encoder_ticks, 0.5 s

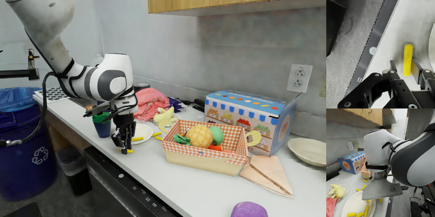R joints 20 19 1 -129 -3 148 86, 496 190 21, -3 -1 -100, 89 46 -3, 30. Camera 189 -360 432, 62 68 -38, 73 -68 -3
2276,2263,2056,575,2019,3727,3025,30

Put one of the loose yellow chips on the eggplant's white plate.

2277,2280,2054,579,2020,3757,3029,30
